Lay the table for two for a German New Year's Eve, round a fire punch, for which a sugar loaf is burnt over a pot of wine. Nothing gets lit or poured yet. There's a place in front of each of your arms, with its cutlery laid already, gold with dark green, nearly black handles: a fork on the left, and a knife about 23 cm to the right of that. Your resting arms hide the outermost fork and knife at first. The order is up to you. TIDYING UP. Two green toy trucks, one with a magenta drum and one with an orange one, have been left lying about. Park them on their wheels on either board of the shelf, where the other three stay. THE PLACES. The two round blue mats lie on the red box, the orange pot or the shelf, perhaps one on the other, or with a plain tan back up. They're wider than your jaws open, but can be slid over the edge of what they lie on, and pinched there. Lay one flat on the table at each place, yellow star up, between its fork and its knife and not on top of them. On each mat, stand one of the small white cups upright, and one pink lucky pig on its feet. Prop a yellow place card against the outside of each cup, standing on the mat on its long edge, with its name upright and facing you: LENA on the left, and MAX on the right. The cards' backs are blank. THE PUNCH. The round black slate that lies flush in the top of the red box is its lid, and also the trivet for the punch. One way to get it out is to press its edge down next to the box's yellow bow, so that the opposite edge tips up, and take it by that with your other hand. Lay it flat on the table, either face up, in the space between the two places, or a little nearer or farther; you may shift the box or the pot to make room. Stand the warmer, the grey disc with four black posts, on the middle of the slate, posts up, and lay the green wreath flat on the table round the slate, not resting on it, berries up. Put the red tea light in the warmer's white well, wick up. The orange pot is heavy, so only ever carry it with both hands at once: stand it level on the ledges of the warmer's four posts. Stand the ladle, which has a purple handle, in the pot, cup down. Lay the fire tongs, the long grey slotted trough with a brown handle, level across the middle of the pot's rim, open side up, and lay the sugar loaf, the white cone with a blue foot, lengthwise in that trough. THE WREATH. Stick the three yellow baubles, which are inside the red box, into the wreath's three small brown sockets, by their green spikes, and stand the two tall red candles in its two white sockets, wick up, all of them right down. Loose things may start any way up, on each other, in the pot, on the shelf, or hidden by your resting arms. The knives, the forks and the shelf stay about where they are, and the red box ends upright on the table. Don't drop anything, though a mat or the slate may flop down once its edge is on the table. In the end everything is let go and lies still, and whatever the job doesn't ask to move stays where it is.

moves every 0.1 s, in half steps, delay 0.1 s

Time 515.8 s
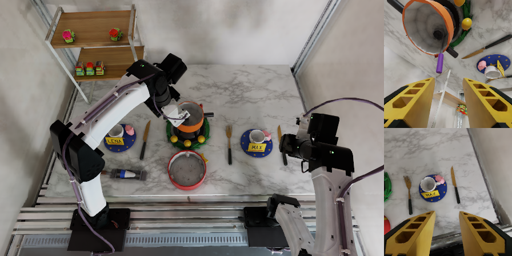C560 R585668330512583554597500477038 L475663364499594533429522434043

L422558451484470498500
L419558442484466491500
L402566428482460489500
L394572420482458489500
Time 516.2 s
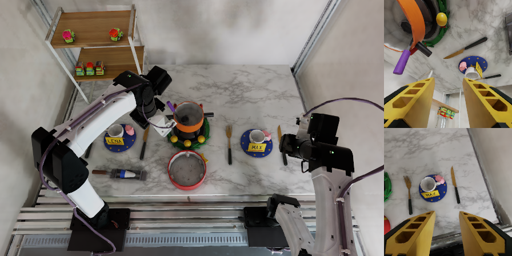C560 R585668330512583554597500477038 L458672353493597523440514421043

L391576415480456488500
L393576416481456486500
L393578416482456484500
L394578414482458484500
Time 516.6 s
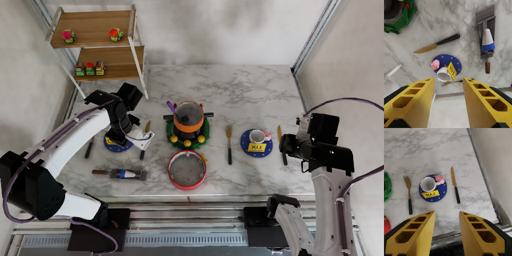C560 R585668330512583554597500477038 L440680341491599514458509410043

L394578414483460485500
L396578414484464483500
L415576426486472484500
L434576440488480484500
